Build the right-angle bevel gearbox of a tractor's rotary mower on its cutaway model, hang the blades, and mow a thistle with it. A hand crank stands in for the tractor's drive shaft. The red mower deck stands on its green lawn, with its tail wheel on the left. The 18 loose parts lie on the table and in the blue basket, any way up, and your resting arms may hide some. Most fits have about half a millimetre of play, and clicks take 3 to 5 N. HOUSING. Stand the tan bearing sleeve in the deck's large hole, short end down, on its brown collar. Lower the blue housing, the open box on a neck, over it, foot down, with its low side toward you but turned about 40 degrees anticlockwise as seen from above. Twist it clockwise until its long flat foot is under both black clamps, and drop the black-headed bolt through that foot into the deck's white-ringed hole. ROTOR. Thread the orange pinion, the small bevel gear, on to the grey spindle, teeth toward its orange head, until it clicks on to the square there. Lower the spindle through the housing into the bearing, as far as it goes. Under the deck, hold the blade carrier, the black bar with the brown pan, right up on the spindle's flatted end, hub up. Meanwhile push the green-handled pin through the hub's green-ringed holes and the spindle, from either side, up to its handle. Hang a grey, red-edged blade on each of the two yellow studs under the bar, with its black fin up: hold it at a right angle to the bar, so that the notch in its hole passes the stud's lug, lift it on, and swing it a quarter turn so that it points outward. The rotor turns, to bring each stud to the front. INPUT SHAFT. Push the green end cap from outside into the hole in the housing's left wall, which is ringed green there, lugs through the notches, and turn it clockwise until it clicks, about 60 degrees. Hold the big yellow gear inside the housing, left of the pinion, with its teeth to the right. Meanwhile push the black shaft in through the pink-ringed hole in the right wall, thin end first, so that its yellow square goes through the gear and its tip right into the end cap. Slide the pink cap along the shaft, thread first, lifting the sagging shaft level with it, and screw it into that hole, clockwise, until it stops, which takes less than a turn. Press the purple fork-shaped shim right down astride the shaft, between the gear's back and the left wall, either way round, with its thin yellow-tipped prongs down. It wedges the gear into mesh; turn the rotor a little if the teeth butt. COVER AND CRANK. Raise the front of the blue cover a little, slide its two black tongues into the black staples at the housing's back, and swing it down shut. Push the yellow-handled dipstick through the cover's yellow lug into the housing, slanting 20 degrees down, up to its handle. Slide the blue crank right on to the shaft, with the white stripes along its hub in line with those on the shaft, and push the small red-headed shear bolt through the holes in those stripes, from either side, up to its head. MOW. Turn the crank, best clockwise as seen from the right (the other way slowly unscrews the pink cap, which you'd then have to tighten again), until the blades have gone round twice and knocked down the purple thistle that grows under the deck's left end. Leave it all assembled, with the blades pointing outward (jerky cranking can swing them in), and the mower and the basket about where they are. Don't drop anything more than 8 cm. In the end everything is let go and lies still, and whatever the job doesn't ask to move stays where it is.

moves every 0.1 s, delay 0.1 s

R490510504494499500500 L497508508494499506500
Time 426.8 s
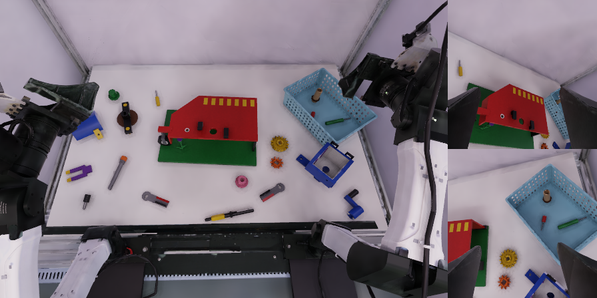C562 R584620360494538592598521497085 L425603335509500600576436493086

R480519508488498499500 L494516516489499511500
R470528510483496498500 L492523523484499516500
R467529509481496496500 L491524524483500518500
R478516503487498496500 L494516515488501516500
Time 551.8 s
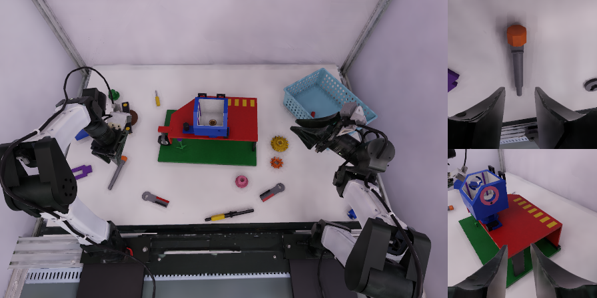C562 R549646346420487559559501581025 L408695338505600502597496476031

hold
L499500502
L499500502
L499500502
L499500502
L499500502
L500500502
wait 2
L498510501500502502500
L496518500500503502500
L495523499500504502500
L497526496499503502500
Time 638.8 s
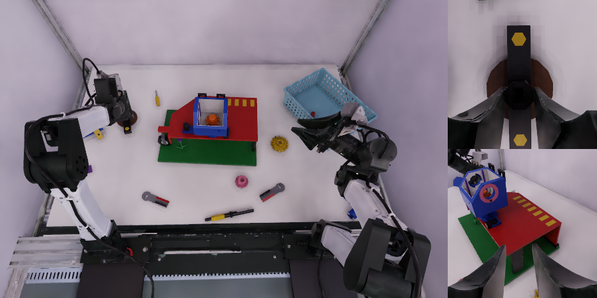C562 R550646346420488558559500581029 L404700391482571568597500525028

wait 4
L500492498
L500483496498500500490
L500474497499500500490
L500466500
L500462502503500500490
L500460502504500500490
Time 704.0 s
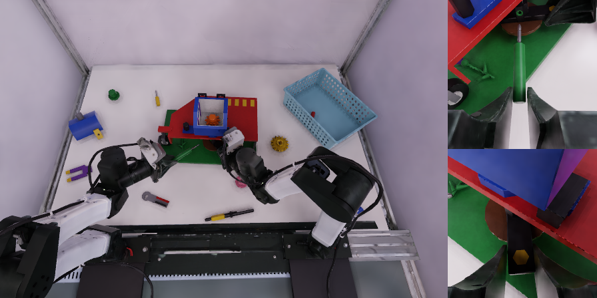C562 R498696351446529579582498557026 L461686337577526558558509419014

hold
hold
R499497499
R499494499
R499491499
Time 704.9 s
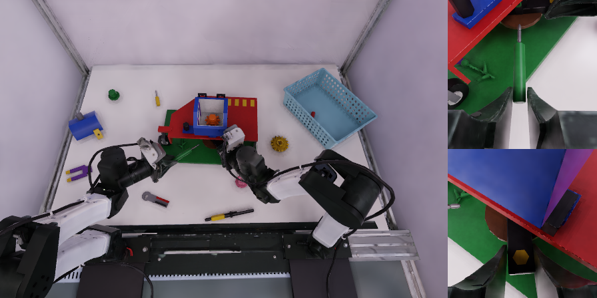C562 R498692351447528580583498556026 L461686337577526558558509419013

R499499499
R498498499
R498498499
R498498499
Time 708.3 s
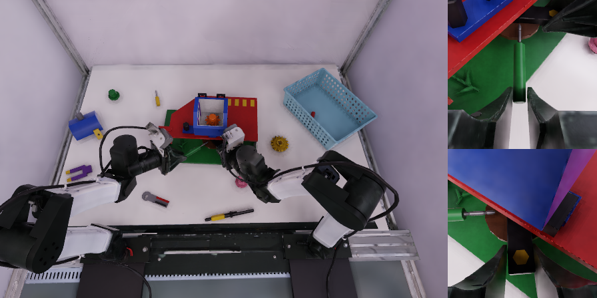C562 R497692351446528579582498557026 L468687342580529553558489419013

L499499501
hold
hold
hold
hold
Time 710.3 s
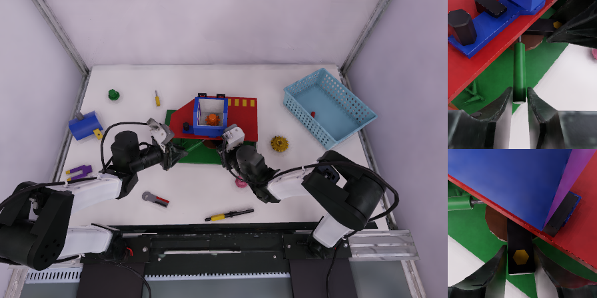C562 R497692351446528579582498557026 L469685344580528554558490419014

L499502499
L499502499
hold
hold
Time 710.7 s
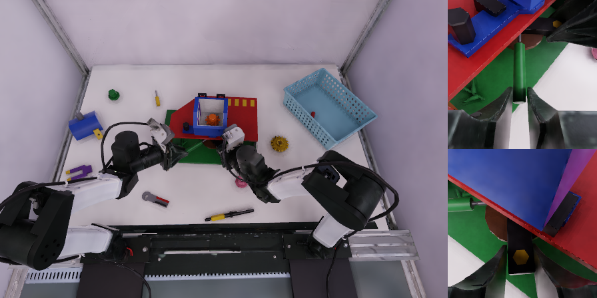C562 R497692351446528579582498557026 L469685344580528554558490419014

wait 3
L502500502
L505500503
L506500504
L506498503
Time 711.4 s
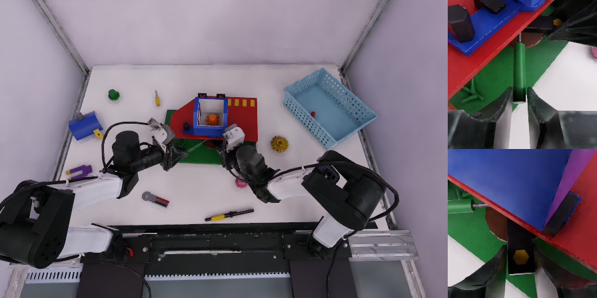C562 R497692351446528579583498556026 L469686344579530553558489419014

L504497503
L503495502
L503495502
L503495502
L503495502
L503495502
L503495502
L501498501501500500490
L500500500500500500490
L497499500
L494498499501502499490
L492497499502502499490
L493497498502503499490
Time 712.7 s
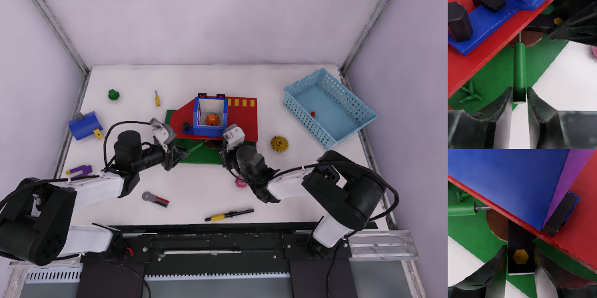C562 R497692351446528579582498557026 L469687344579530553558488420013

L497497498501503499490
L501497499501503499490
L501497499501503499490
L501498499501503499490
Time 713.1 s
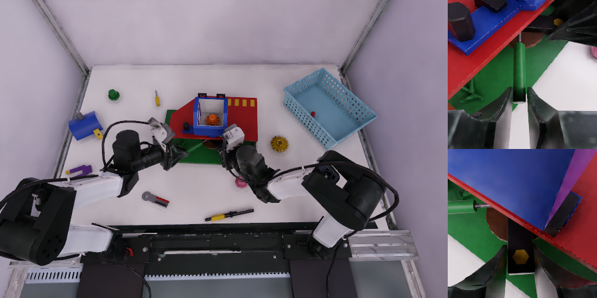C562 R497692351446528579582498557026 L469686345580529553558487419013

L500498499501503499490
L500498499501503499490
L500498498501503499490
L500498498501503499490
L500498498
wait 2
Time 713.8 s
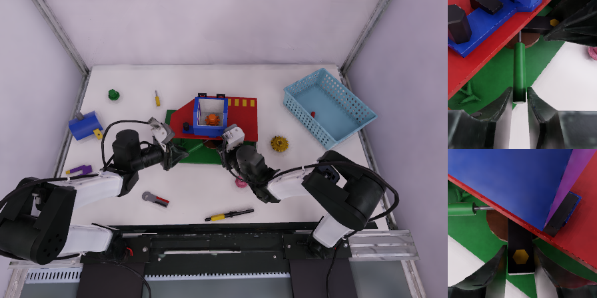C562 R497692351446528579582498557026 L470686344582529550555487418013

L498500502
L498500502
L498501502
hold
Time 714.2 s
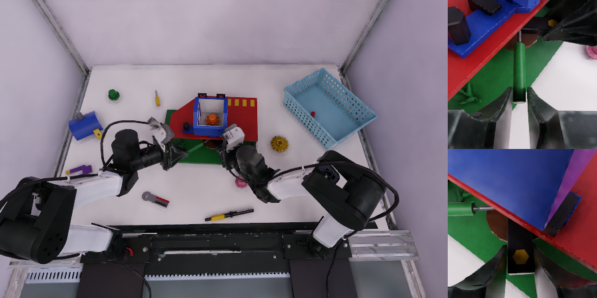C562 R497692351446528579582498557026 L469686344582528550555487417013

hold
L496501501500498501490
L493501501
L491501501
L496501501
L502501499
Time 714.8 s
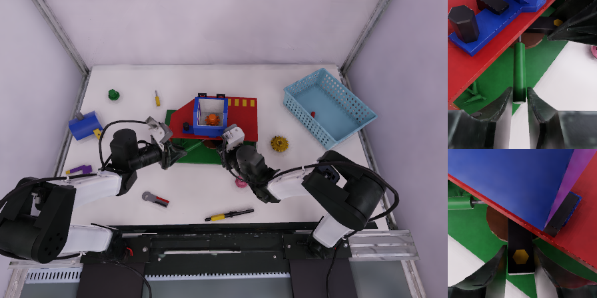C562 R497692351446528579582498557026 L467686345581528552557489418013

L505501497
L504501498
L503501498
L503501498
L503501498
L503501498
L502501499
hold
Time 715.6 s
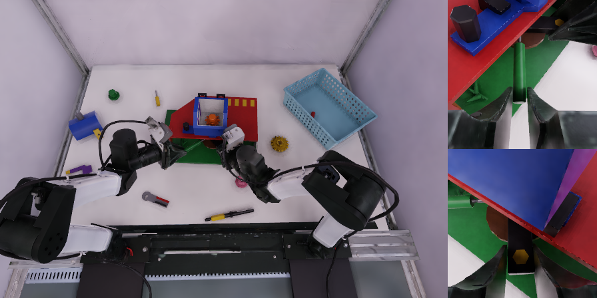C562 R497692351446528579582498557026 L468686345581528551556489418013

hold
hold
hold
hold
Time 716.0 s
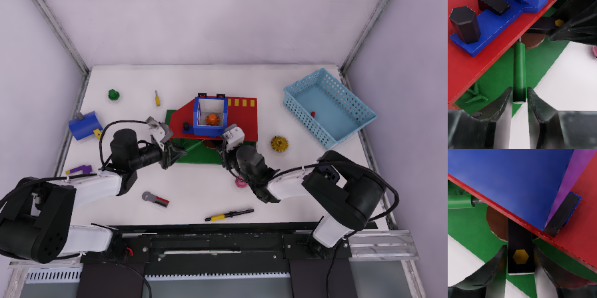C562 R497692351446528579582498557026 L468686345581528552557489418013

hold
L499501497
L498501495
L501500496
L503500498
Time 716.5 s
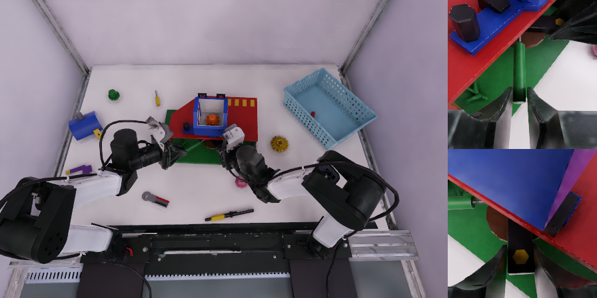C562 R497692351446528579582498557026 L468686345581529552557488418013

L503499498
L502499498
hold
hold
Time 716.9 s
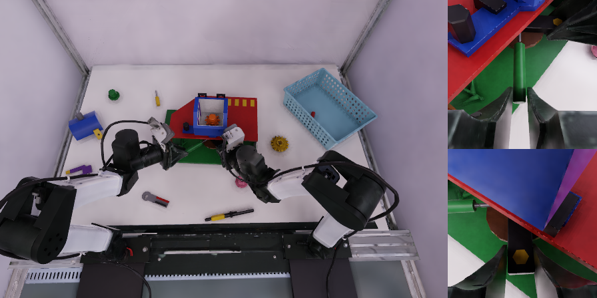C562 R497692351446528579582498557026 L469686345581529552556488418013

hold
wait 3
L502498501
L504498503
L505498503
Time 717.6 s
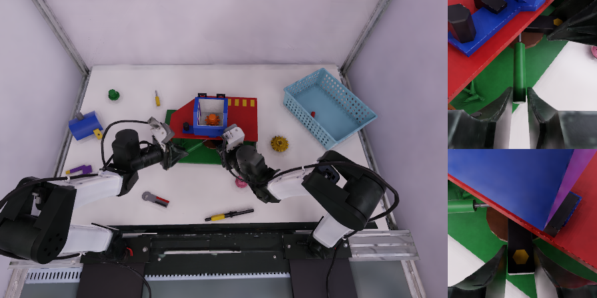C562 R497692351446528579582498557026 L469686345581529552557488419013

L504498504
L504498504
L503497504
L503497504
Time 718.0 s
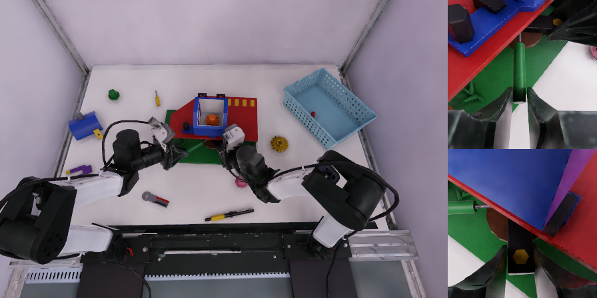C562 R497692351446528579582498557026 L469686345580530552557487419014

L503497504
L503497504
L503497504
L503497504
L500497502
L497497501
L494497500
L492497499
L495497499
L499497499500502499490
L499498499
L499498499
L499499498
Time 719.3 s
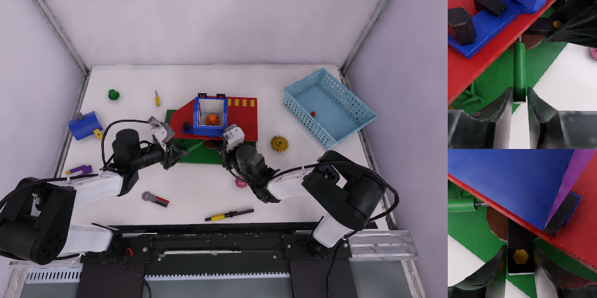C562 R497692351446528579582498557026 L469685345580529552557488419014

L499500497
L498500497
L498500498
L498500498
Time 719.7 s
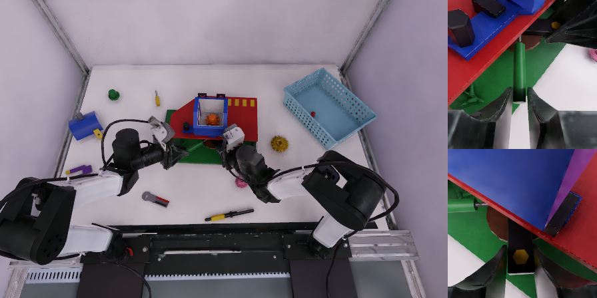C562 R497692351446528579582498557026 L469686345581529551556487418014

hold
hold
hold
hold
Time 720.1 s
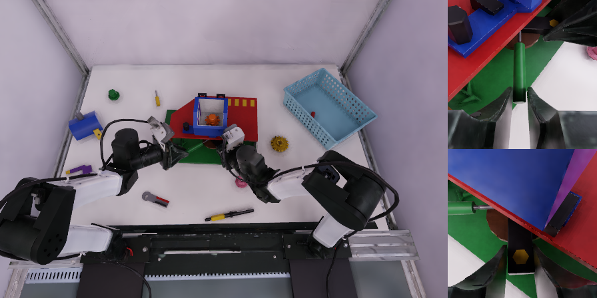C562 R497692351446528579582498557026 L469686344582529550555486418014

hold
hold
hold
hold
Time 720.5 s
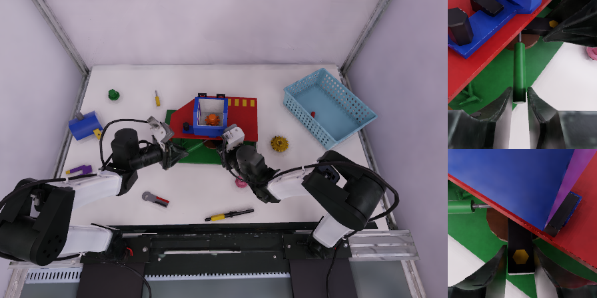C562 R497692351446528579582498557026 L469685344582529550555487418014

hold
L496501501
L493501501501498500490
L493501500
L499501499
L504503498
L504504498
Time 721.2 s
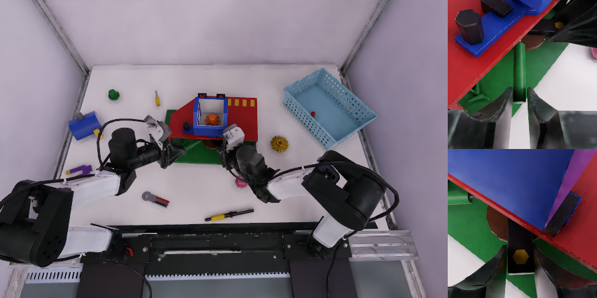C562 R497692351446528579582498557026 L467684345581528552557488419014

L504504498
L502504499
L502504499
L502504499
L502504499
L502504499
L502505499
L502505498
L501505498
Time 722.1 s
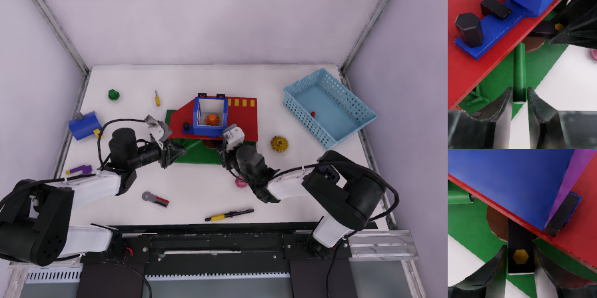C562 R497692351446528579582498557026 L468685346581527552557489418014

L500504498
L499503498
L499503498
L499502499
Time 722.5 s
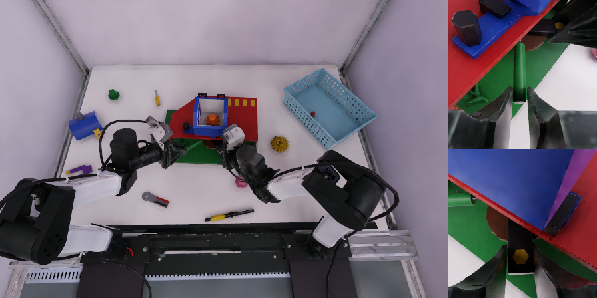C562 R497692351446528579582498557026 L468685345581528552557489419014

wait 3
L499501498499501500490
L498502496500502501490
L500502497
L503501497
L503501497
L502501498
L502501498
L502500498
L502501498
L502500498
L502500499
L501501499
hold
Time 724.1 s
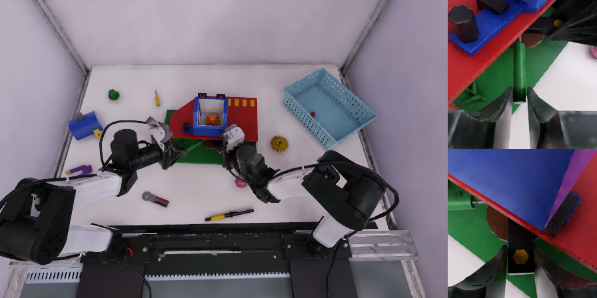C562 R497692351446528579582498557026 L468686345581529552557488418014

hold
hold
L501498500
L501497501
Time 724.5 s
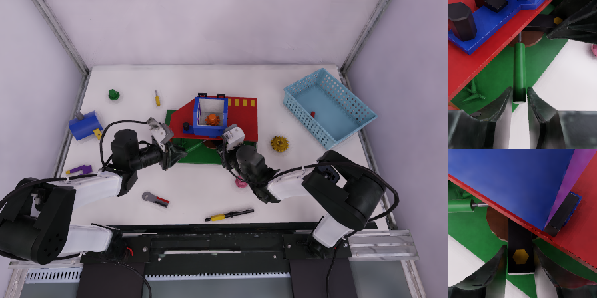C562 R497692351446528579582498557026 L468686344581529551556488418014

L501497501
L501497502
L500497502
L500497502
L500497502
L500498502
L500498501
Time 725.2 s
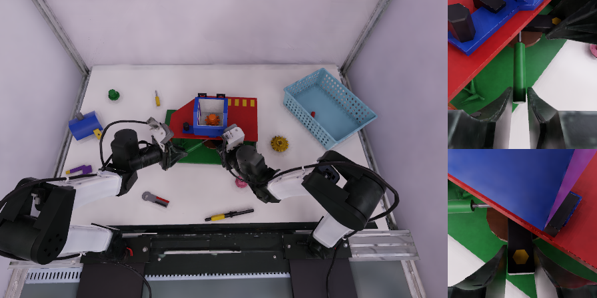C562 R497692351446528579582498557026 L468686345581529551556488418014

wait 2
L502499502
L505499504
L506499504
L505501503
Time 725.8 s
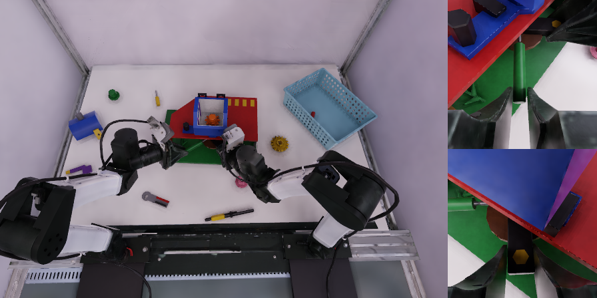C562 R497692351446528579582498557026 L469686345582529550555489417014

L502500502
L502500502
L502500502
L502500502
L501500501
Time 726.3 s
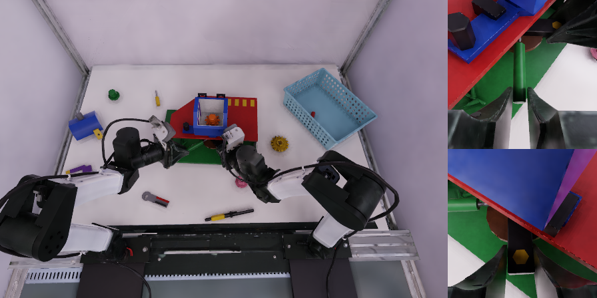C562 R497692351446528579582498557026 L470686346581529550555489417014

hold
hold
hold
L500503499
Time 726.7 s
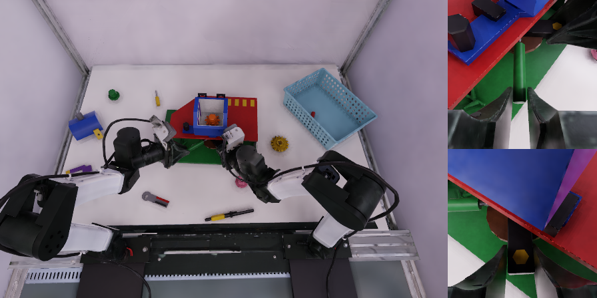C562 R497692351446528579582498557026 L470686346581529551555489418014

L500505497499499499490
L499508496
L499508495
L499506497
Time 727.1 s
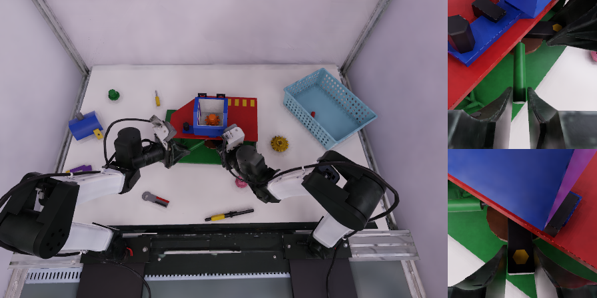C562 R497692351446528579582498557026 L471686346581528551556488418014

L500504499
L500502500500500501490
L502501502
L504500503
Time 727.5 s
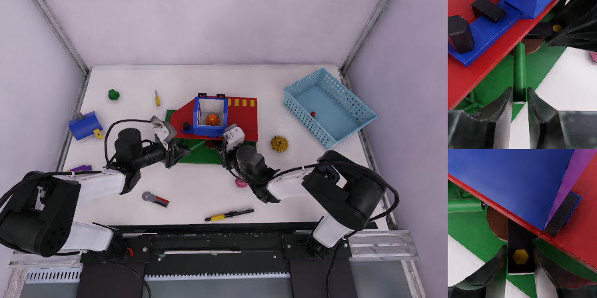C562 R497692351446528579582498557026 L471686346581527551556488418014

L504500504
L505500505
L506500505
L506500505
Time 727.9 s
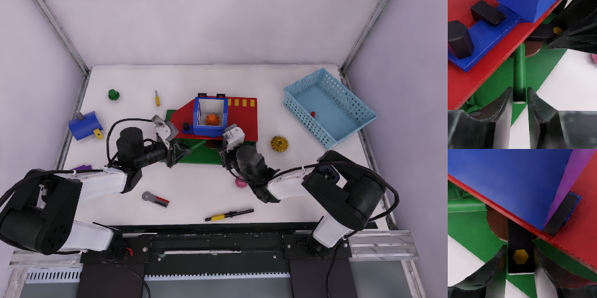C562 R497692351446529579582498557026 L472686347581528551556489418014

L508500506
L508500506
L506500504
L506500505
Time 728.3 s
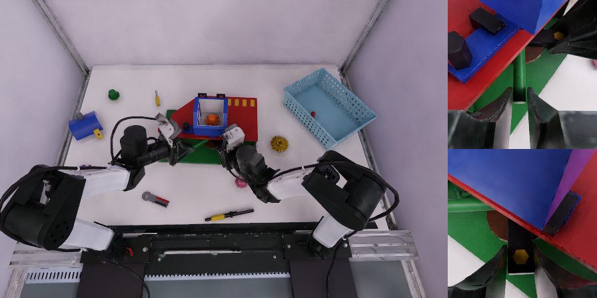C562 R497692351446529579582498557026 L474686349581528551556489418014

L506501505
L505501504
L503501503
hold
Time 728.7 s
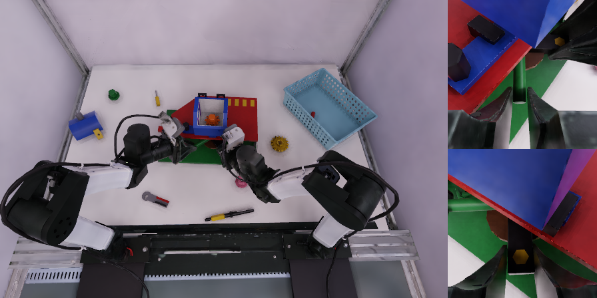C562 R497692351446529579582498557026 L476686350581528551555489418014

R498500498500499501490 L501500501500500500490
R495500496500498501490 L501499501
R493500495499496501490 L502498502
R491500493499495502490 L502497502501500499490
R489500491499494502490 L502497502
R486500490499492502490 L503496502
R484500488498491502490 L503495503
R482499486498490503490 L504494503503501499490
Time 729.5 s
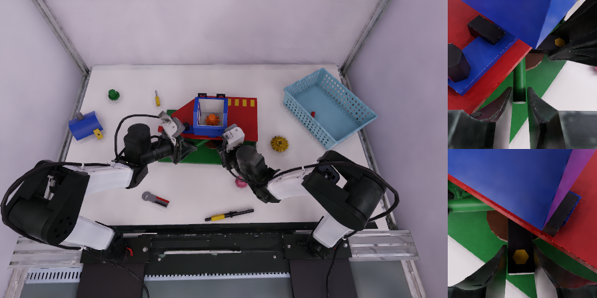C562 R497692351446529579582498557026 L476686350581528551556488418014

R479499484498488503490 L504493503503501499490
R478499482498487503490 L505492503503501499490
R475499480498486504490 L505491504504501499490
R473499478497485504490 L505490504504501499490
R471499476497483504490 L506490504504501499490
R469498475497482505490 L507489504504501498490
R467498473497481505490 L507488505505502498490
R465498471496479505490 L507487505505502498490
R463498469496478505490 L508486505505502498490
R461498467496477506490 L508485505506502498490
R459498465496475506490 L509484505506502498490
R457498463496474506490 L509483506506502498490
R457498463495474506490 L509484506506502498490
R500500500500500500490 L500500500500500500490
hold
R498500499
R498500498
R498500498 L500500500500500500514
R498500498 L500500500500500500511
R498500498 L501500500500500500510
R498500499
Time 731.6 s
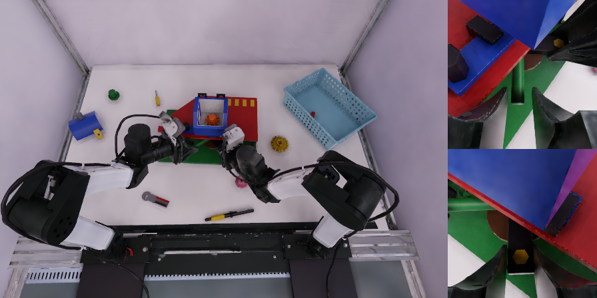C562 R497692351446528579582498557026 L477686349582528551555488418024

R498500499
L498500501
L494502498500500501500
L491504496
L489506494499501502500
L491506493
L490503492
L490501491499501501500
